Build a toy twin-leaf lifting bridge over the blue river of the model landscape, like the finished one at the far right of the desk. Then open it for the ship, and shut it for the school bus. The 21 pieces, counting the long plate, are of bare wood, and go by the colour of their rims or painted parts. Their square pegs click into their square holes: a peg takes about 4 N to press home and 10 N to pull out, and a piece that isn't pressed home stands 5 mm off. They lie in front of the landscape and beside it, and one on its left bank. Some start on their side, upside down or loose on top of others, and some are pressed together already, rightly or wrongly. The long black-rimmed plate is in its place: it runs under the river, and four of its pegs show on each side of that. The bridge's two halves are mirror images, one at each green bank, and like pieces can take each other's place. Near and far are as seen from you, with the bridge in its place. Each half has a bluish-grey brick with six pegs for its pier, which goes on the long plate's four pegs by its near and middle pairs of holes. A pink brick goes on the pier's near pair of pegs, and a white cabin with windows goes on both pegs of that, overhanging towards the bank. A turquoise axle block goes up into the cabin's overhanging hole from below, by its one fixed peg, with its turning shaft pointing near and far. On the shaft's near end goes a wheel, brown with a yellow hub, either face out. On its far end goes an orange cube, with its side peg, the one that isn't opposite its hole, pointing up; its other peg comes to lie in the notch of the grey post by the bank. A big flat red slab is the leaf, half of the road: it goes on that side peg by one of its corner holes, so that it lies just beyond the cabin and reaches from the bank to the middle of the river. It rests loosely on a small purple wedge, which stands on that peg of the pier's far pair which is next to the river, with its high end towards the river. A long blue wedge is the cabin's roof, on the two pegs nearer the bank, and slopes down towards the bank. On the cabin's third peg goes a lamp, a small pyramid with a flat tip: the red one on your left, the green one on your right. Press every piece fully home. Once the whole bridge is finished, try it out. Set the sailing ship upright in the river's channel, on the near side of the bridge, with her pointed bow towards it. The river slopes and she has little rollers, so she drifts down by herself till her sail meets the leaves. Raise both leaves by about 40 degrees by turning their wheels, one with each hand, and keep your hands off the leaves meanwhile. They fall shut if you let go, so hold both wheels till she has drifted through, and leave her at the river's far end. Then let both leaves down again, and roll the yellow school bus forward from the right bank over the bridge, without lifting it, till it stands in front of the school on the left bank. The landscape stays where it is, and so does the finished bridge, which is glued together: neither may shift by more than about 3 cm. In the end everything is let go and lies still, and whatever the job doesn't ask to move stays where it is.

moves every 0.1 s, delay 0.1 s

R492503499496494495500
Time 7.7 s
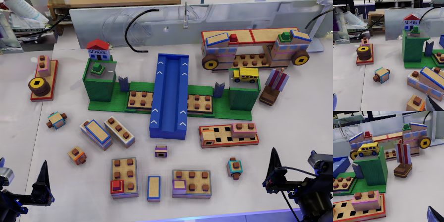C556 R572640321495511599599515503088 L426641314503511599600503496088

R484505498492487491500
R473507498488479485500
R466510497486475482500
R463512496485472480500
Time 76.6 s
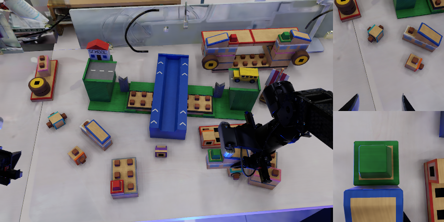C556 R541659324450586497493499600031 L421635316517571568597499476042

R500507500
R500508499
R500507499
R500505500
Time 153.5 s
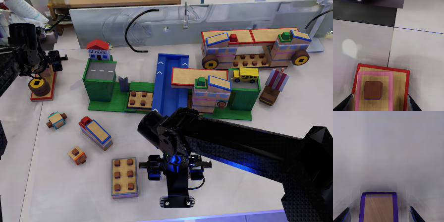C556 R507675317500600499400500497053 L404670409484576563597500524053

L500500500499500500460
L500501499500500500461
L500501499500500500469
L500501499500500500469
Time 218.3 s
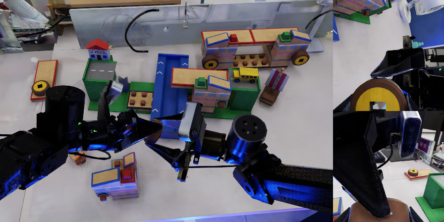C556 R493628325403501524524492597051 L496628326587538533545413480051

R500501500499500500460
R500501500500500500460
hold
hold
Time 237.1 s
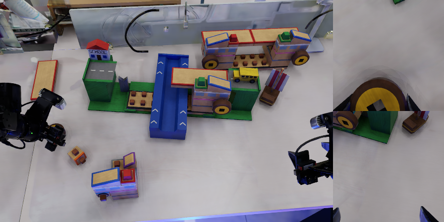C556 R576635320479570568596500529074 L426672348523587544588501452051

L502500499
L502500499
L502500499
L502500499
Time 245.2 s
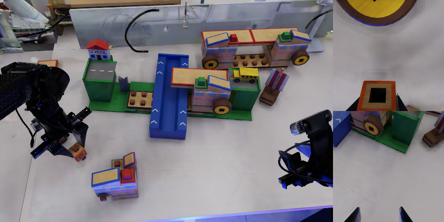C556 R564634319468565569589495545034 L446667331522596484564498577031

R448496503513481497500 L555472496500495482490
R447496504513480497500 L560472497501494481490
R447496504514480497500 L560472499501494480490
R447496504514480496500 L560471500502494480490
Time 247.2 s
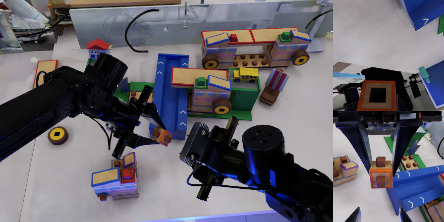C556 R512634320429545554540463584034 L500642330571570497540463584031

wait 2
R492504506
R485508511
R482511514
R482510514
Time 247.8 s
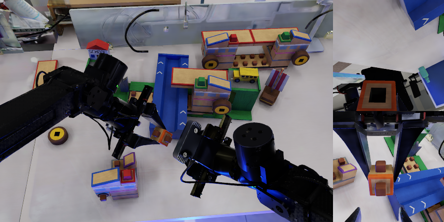C556 R508636323429546554539462584034 L500643330571570497540463584031

R486507512
R489505509
R494503505
R498502502
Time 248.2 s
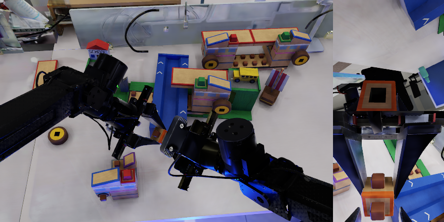C556 R503639327429545554539462584034 L500643330571570497540463584031

hold
hold
hold
R500501500500500500466
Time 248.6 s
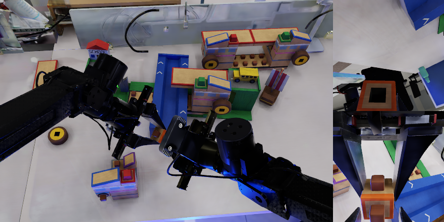C556 R503639327429545554540462584034 L500643330571570497540463584031

R500501500500500500466
R500501500500500500481
R500501500500500500488
R500500500500500500488
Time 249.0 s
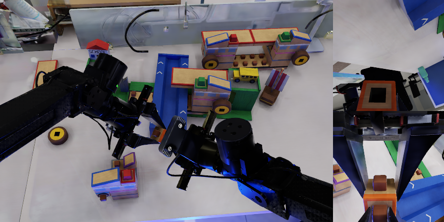C556 R502639327429545554539462584013 L500642330571570497540463584031

R500500500500500500488
R501500500
R501500500
R500501500
hold
L499500500499500500520
L499501499499500500520
L500500499500500500516
hold
L500500502
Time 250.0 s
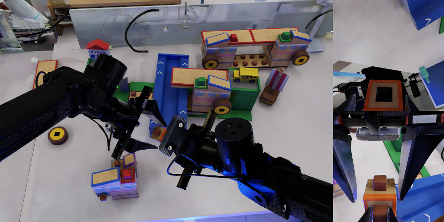C556 R503639327429545554540462584013 L499643329571570496540464584049

hold
hold
hold
hold
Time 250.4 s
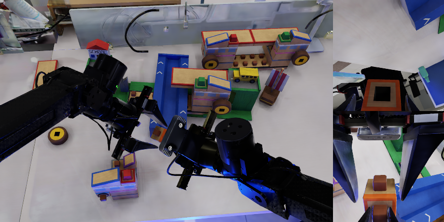C556 R503639327429545554540462584013 L500643330572570497540463584049

hold
hold
L489491501500500501538
L478481502500500501538
R504502500 L465483505505501505524
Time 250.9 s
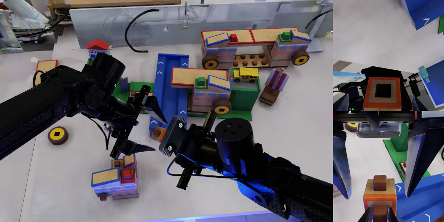C556 R503639327429545554540462584013 L496640330571571498539463584081

R508505502500501500490 L459491505509504509506
R508493510500505502490 L454505511514506514500
R505479518500508503490 L452514516518507517500
R503468524500510504490 L453518521520507519500
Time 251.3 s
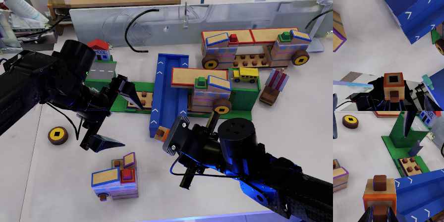C556 R504639329430545555542463583013 L481638334562578505547458578087

R504467525499511504490 L454518523520507520500
R504475521498510503490 L454518527520508520500
R504482516497509503490 L454517529520508519500
R503492509498506501490 L455516531521507519500
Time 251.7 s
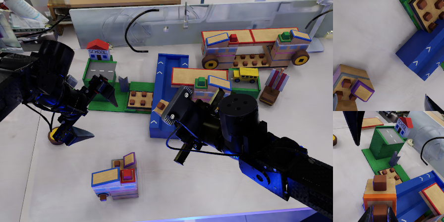C556 R504627337434541563553465578013 L463645342542588521564455563087

R503497504499503500490 L457515533521507519500
R502500502 L458514536521507519500
R502498502 L457513538520507519500
R502498502 L458513540520507519500
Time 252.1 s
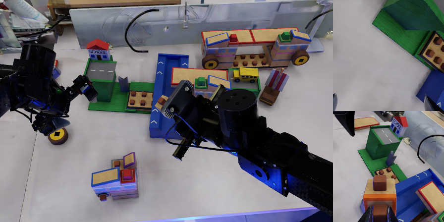C556 R505627339436542564555466577013 L446651353524589540578458547087

R502498502 L459514541520507519500
R501498501 L460514542520507519500
L461512543520507519500
L462511544520507519500
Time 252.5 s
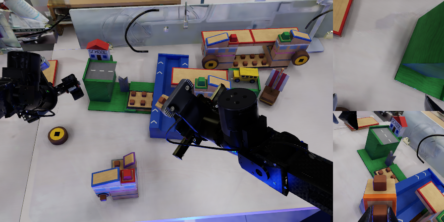C556 R505626339436542565555467576013 L429658368506579561591470529087

L462510545520506519500
L463509547519506518500
L464508547519506518500
L468505547518505517500
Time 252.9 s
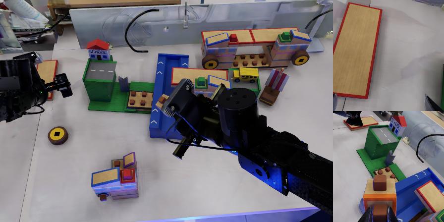C556 R505626339436542565556467576013 L414664384496565576597486517087

L472503547518505516500
L481502540513504511500
L488504532508502507500
L495501518505501504500
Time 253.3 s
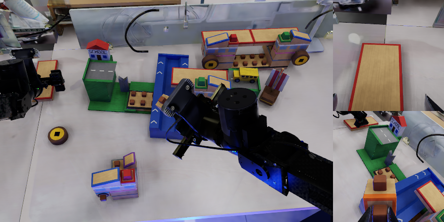C556 R505626339436542565556467576013 L405667397491553584599498513087

L498499508503501502500
L499497504
L500498503
L500499503
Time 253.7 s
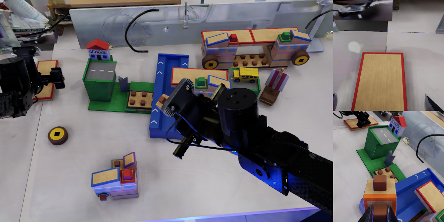C556 R505626339436542565556467576013 L405668399490551586599499512087

L500499503
L500499502
hold
hold
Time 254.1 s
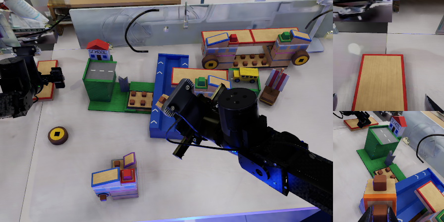C556 R505626339436542565556467576013 L405668400490550586599500511087

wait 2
L498505509
L497510519
L497514522
L498515521
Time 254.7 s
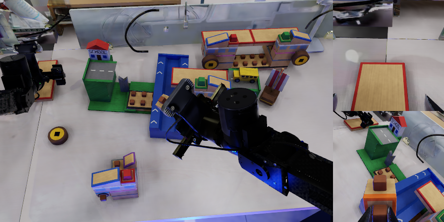C556 R505626339436542565556467576013 L404670406490548587599500511087

L499512517
L500511513
L501507506
L501503501
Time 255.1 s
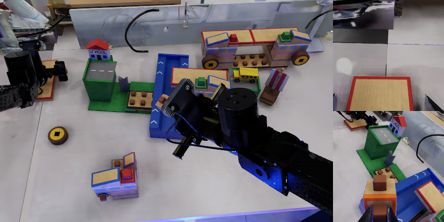C556 R505626339436542565556467576013 L403674412490549587599500511087

hold
hold
L500502499
L501502499
hold
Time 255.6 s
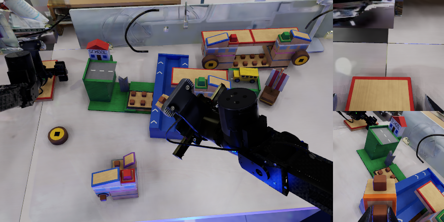C556 R505626339436542565556467576013 L403674412490549587599500511087

hold
hold
L500500500499500500460
L500500500500500500460
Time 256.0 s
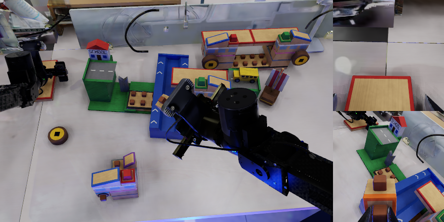C556 R505626339436542565556467576013 L403674412490550586599500511074

L500500500500500500460
L500500500500500500460
L500500500500500500460
L500500500500500500460
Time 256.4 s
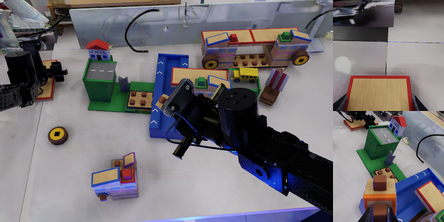C556 R505626339436542565556467576013 L403674412490550586599500511063

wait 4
R497497497 L500491499
R495494493500499499490 L500482499
R493492491 L507470492500502499490
R493492491500499498490 L513458488502503498490
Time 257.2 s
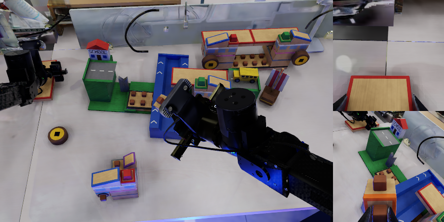C556 R503624337436542564555466577013 L403671410491552585599500511063

R496496494 L523455481504506496490
R499500498 L531460475504508494490
R501502500 L534464472503510494490
L534462472504510494490
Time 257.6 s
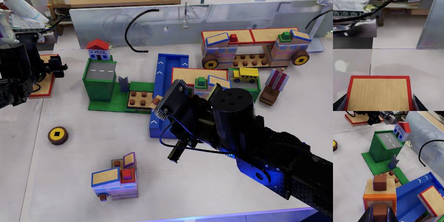C556 R502622335436542564554465577013 L412658403499549587600495504063

L534463471504510493490
L535465471503509493490
L536467470503510493490
L536468469503510493490
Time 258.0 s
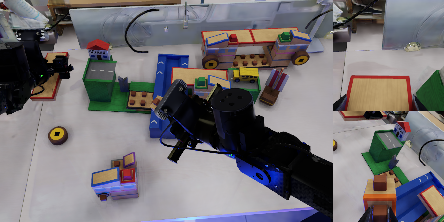C556 R502622335436543564554465577013 L427644390515545588599487490063

L536469468503510493490
L536471467503510493490
L536472467503510492490
L536472467503510492490
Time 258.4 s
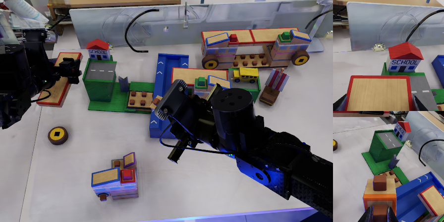C556 R502623335436543564554465577013 L441633378529539587595479477063

L537473467503510492490
L537474466503511493490
L537476466502511493490
L537477465502511492490
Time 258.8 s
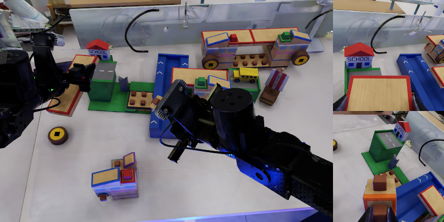C556 R502623335436543564554465577013 L453624368542533585590473466063

L537478465502510492490
L537478465503510492490
L537479465503510492490
L537479465503510492490
